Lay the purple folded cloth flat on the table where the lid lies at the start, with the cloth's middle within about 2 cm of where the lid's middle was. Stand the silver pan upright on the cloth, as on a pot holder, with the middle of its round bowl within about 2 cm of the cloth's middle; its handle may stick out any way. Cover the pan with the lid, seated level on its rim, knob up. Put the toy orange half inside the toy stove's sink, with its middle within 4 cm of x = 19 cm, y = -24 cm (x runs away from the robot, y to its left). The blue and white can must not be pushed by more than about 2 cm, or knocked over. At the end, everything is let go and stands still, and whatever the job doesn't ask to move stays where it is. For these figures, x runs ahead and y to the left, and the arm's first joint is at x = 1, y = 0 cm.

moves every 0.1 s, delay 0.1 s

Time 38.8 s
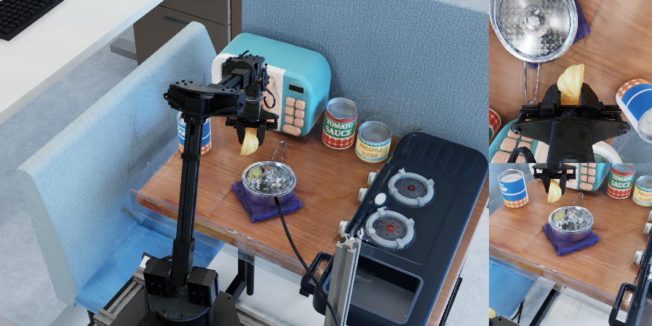C543 R504712493498600497400498506026

R542484439498504500490
R543491434497504499490
R542494435498503499490
R540495436498503499490
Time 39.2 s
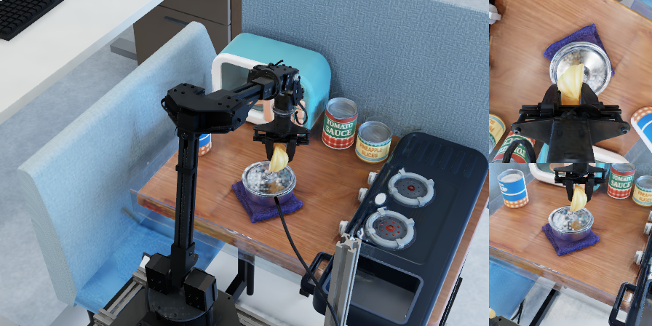C543 R519708469496600492400497507026

R541495434498504499490
R540495434498504499490
R540495434498504499490
R540496433498504499490
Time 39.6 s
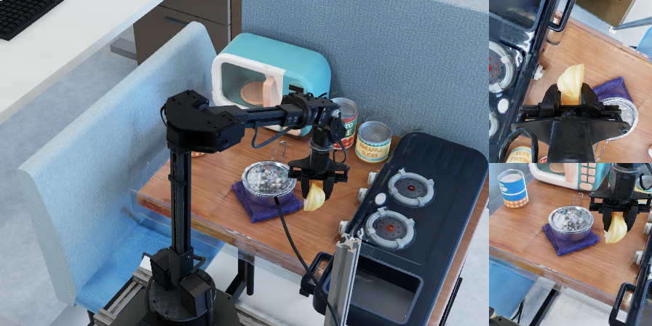C543 R533708444496599489400497507026

R539496433498505499490
R538497433497505500490
R533505440497504500490
R528512447497504499490
